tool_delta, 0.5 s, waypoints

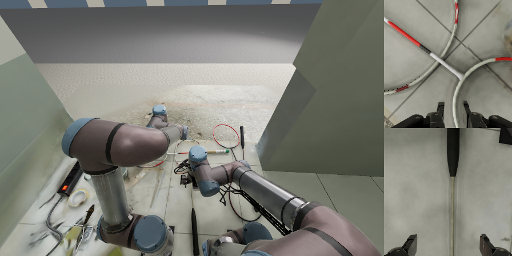R 30 839 376, -2 100 1, -100 -2 -6, 88. L -164 856 669, 1 100 0, -76 0 -65, 27. Camera 913, 2 72 70, 100 -2 0

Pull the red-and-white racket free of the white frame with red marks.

R521510517503502499500 L500501501500500501501
